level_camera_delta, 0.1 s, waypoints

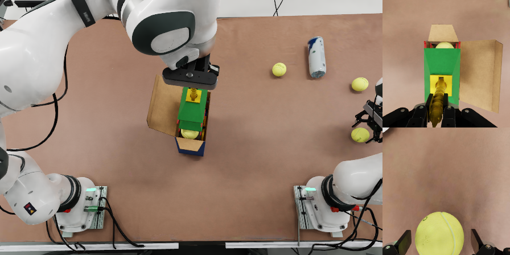R 765 1008 337, -25 92 -30, -31 21 93, 88. L 0 583 356, -2 100 -1, -99 -1 15, 19. Camera 1039, -1 94 35, 100 1 0

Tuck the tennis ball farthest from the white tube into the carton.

R497500497502498499460 L494518497501500499481
